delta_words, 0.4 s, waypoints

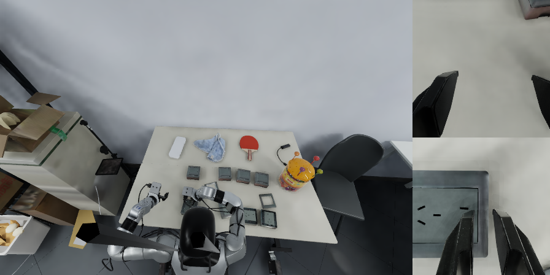R -89 979 347, -47 88 8, 19 1 98, 14. L -259 922 372, 23 67 70, 95 0 -31, 68. Camera 1033, 0 76 65, 100 0 0

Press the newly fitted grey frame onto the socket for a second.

R left 1 up 9 near 12 tipaway 0 open 38 L right 0 open 1
